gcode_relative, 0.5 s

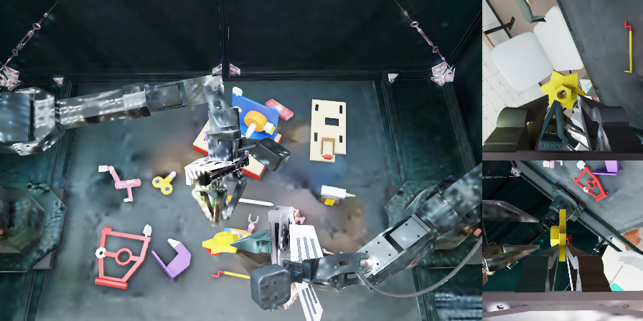R -124 -21 276, 27 86 -43, -79 -7 -62, 7. L -72 3 285, -80 -6 -60, 56 -44 -70, 36. Camera -313 -21 961, 45 -1 -89, -1 -100 1

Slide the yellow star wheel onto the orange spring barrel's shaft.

T1 G91 G1 X0.0 Y0.0 Z0.0 A0.0 B0.0 C0.0 S0.0
T2 G91 G1 X-30.8 Y47.5 Z16.5 A-0.5 B-11.1 C2.3 S36.2
